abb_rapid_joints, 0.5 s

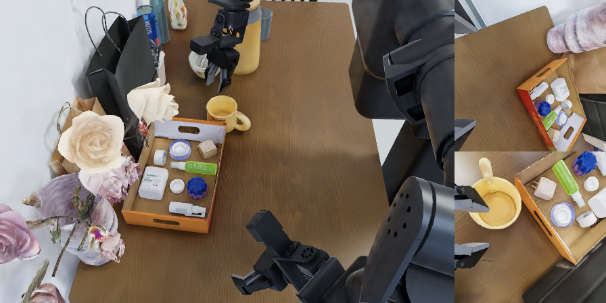R joints -44 -58 67 -114 -67 63 -6, 380 -200 122, 22 26 -94, 76 -65 1, 44. L joints 38 106 -40 -117 62 -31 11, 263 359 151, 58 -40 -71, -57 -82 0, 106. Camera 275 698 950, 5 -61 -79, -100 -7 -1
T_ROB_R: MoveAbsJ [-43.9,-58.5,66.9,-114.2,-67.1,62.5,-6.3], vmax, fine, tool0;
T_ROB_R: g_MoveTo 43.6;
T_ROB_L: MoveAbsJ [37.6,106.5,-40.3,-116.6,62.0,-30.6,11.5], vmax, fine, tool0;
T_ROB_L: g_MoveTo 105.8;

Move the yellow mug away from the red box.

T_ROB_R: MoveAbsJ [-43.1,-55.5,68.8,-110.4,-63.8,60.2,-5.3], vmax, fine, tool0;
T_ROB_R: g_MoveTo 43.1;
T_ROB_L: g_MoveTo 105.5;
